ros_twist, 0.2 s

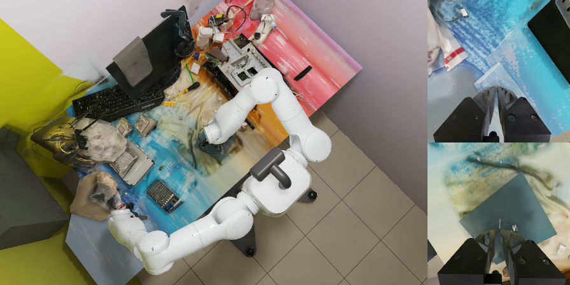R 296 5 58, -1 0 -100, 94 -35 -1, 10. L 282 564 17, 0 0 -100, -57 -82 0, 1. Camera 87 207 1494, 15 -13 -98, -66 -75 -1

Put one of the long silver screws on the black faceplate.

right_twist: {linear: {x: 0.006, y: 0.010, z: -0.008}, angular: {x: 0.00, y: 0.00, z: 0.00}}
right_gripper: {position: 0.010}
left_twist: {linear: {x: 0.000, y: 0.000, z: 0.000}, angular: {x: 0.00, y: 0.00, z: 0.00}}
left_gripper: {position: 0.000}
